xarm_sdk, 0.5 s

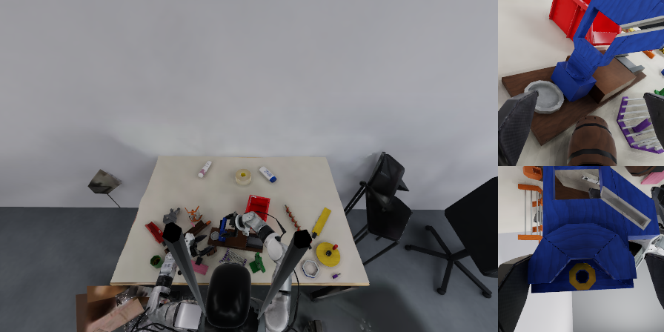R 350 88 162, 1 80 -60, -100 5 4, 79. L 307 163 74, 58 -79 -21, -70 -61 37, 83. Camera -49 -47 1061, 65 3 -76, 6 -100 1
right.set_servo_cartesian([350.2, 87.6, 161.6, 176.1, 53.3, -95.7])
right.set_gripper_position(809)
left.set_servo_cartesian([307.5, 163.0, 73.9, 119.0, -64.8, 9.6])
left.set_gripper_position(850)

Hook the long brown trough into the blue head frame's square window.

right.set_servo_cartesian([354.5, 89.1, 165.6, 179.3, 53.9, -94.2])
right.set_gripper_position(834)
left.set_servo_cartesian([307.5, 163.1, 74.1, 118.7, -64.8, 9.8])
